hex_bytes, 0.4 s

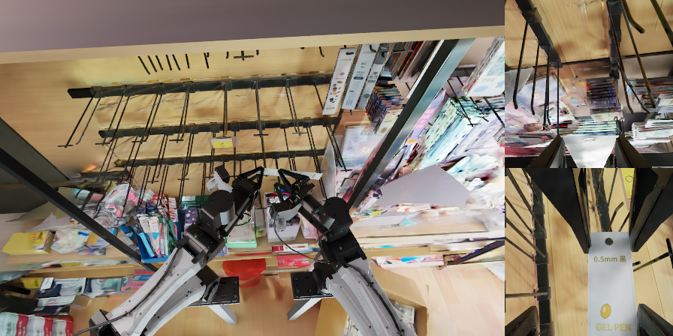R 64 637 391, -66 -4 75, 12 -99 4, 67. L 4 612 396, 52 8 85, 14 -99 0, 33. Camera 1420, -2 83 56, 100 2 0

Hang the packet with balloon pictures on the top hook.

80D8068617FD7ED8034F6800800800800800800B71
